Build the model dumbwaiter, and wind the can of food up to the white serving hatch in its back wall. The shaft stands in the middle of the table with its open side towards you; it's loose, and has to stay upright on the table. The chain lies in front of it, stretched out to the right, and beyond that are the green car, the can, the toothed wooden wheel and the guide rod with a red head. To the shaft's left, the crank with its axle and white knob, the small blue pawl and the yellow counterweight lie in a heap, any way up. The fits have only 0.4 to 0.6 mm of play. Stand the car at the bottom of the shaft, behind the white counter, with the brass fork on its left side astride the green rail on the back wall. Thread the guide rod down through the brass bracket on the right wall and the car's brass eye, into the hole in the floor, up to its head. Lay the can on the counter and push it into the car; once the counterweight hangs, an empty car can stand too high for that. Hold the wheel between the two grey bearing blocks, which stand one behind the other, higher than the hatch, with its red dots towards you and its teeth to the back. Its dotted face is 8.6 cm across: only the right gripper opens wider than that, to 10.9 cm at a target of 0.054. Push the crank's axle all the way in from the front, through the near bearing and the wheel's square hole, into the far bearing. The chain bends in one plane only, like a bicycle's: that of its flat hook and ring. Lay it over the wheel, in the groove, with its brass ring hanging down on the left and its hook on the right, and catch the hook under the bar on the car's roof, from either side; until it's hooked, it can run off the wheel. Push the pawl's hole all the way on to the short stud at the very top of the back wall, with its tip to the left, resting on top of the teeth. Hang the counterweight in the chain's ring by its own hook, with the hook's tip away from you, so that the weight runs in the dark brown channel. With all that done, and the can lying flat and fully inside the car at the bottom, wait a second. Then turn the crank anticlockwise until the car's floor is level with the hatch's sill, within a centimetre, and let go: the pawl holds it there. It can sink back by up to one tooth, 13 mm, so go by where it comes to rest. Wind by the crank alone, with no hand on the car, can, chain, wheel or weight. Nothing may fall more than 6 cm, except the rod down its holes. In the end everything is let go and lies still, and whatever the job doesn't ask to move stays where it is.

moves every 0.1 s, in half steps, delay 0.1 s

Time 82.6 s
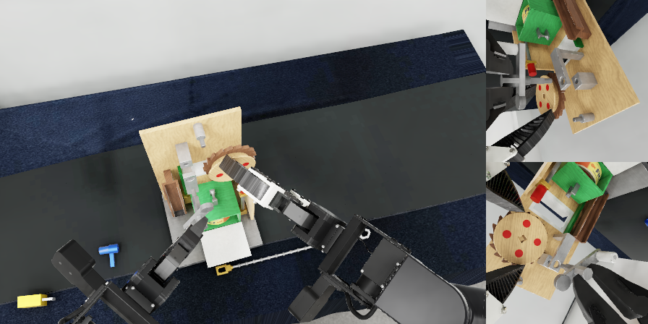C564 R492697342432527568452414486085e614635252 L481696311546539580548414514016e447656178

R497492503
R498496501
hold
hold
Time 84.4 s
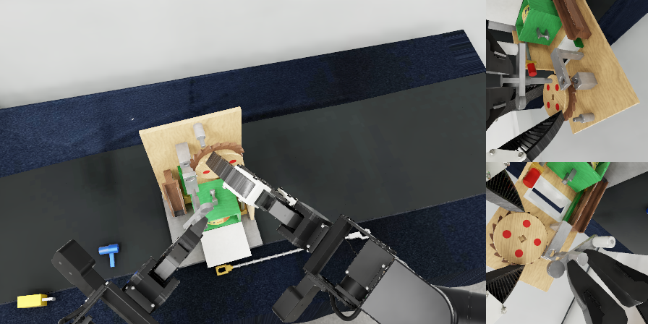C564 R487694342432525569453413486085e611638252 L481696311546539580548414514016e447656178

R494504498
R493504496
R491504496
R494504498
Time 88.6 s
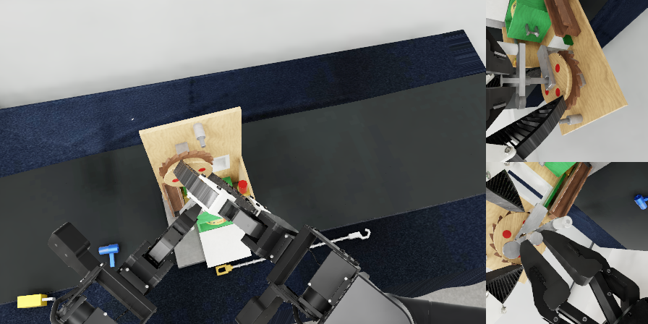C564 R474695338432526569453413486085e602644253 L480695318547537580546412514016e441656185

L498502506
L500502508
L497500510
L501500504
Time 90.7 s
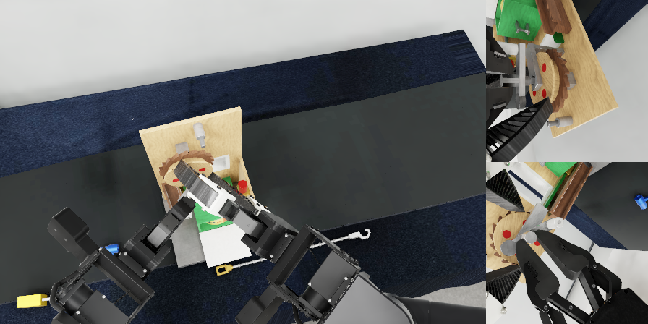C564 R474695339432526569453413486086e602644253 L478696324547538580546412514016e437656190

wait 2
L499500502
L499500504
L499500504
L499500504
L498500506
L498500508
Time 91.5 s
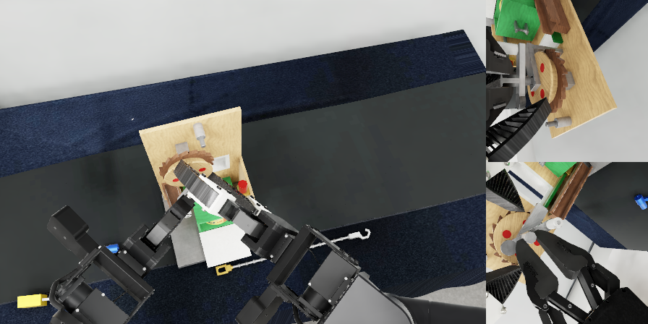C564 R474695339432526569453413486086e602644253 L478696324547538580546413514016e437656191

L498500506
hold
hold
hold
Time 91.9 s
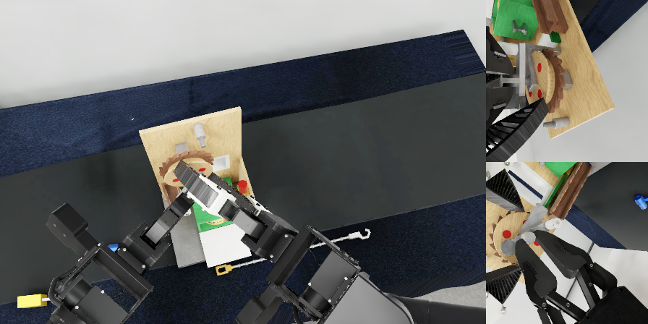C564 R474695339432526569453413486086e602644253 L477696325547538580546413514016e437656192

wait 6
R503500497
R507498496
R510494494
R512494493
R522490487
R532486480
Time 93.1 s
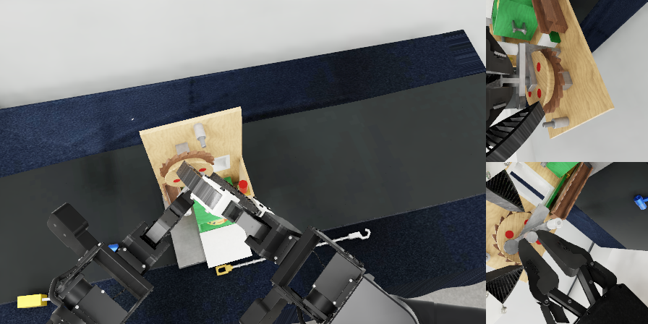C564 R476693337432525569453413486085e605642252 L478696325547538580546412514016e437656192

R545486477
R548488475
R543490478
R524498488
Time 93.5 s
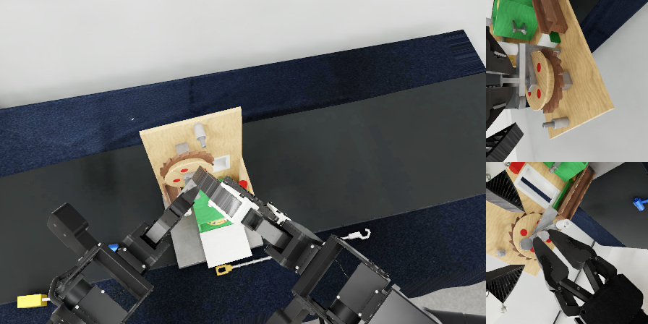C564 R484689332432525569453413486085e612638250 L478696325547538580546412514016e437656192

R521500491
R523496490
R525498490
R519500491
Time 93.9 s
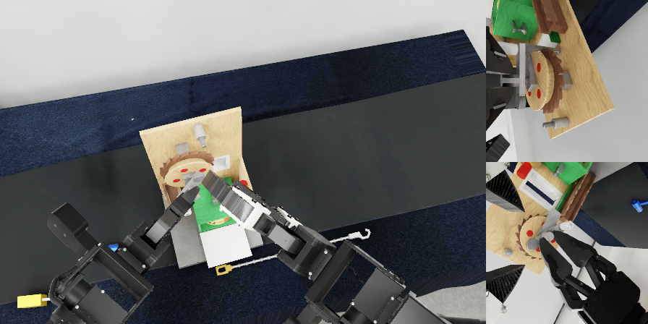C564 R487688330432525569453413486085e616636248 L478696325547538580546412514016e437656192

R517500492
R517500492
R518500494
R518500494
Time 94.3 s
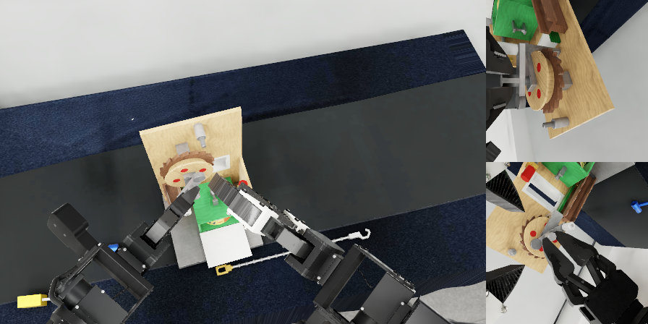C564 R490687329432525569453413486085e618634247 L478696325547538580546412514016e437656192

R513502497
R509504498
R506504500
R506504502
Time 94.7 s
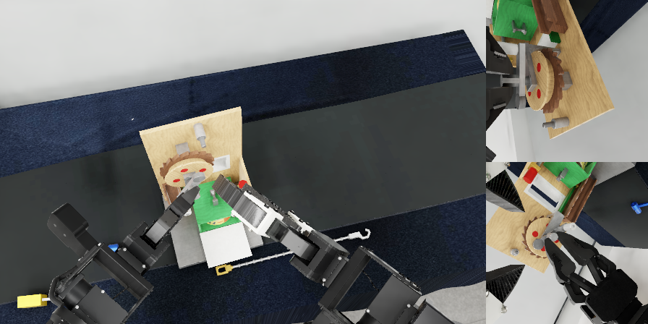C564 R491687328432525569453413486085e619633247 L478696325547538580546412514016e437656192

R504504501
R504506501
R504504501
R504504501
R502502501
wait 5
L500498500
hold
hold
L501498498501500498490
hold
hold
hold
Le488496497
L499498498502500499490e488496497
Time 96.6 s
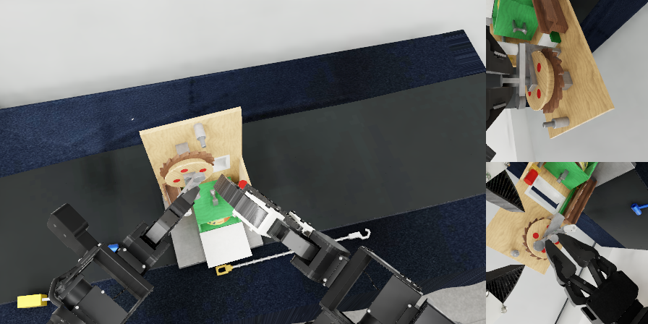C564 R491687328432526569453413486085e619633247 L478696325547537580546412514016e437656192

hold
hold
L499498502
L498498506
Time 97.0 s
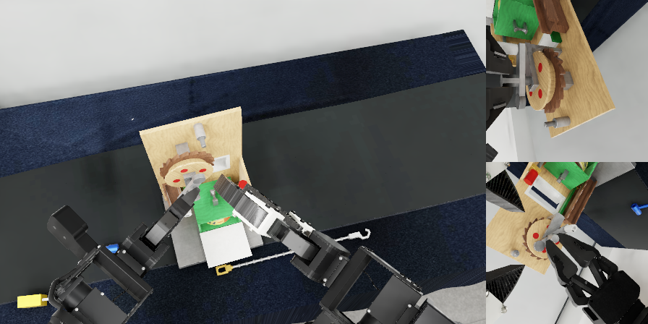C564 R491687328432526569453413486085e619633247 L478696324547537580546412514016e436655191

L496498507
L496498507
L496498507
L498498508
L498498506
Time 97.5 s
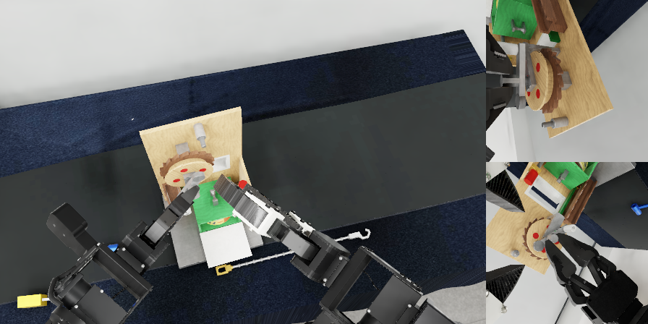C564 R491687328432526569453413486085e619633247 L477696325547537580545412514016e435655192

hold
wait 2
L499500504
L499500504
L498500506
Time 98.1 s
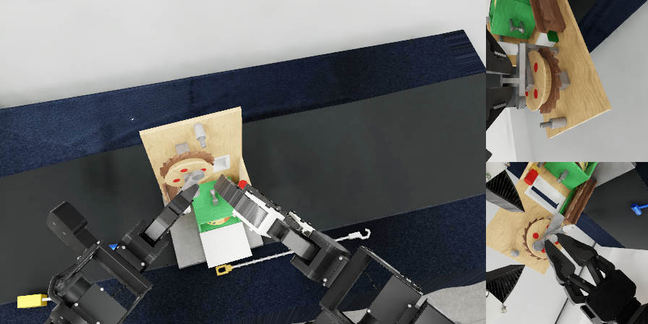C564 R491687328432526569453413486085e619633247 L477696326547537580545412513016e435655193

L498500506
L499500504
hold
hold
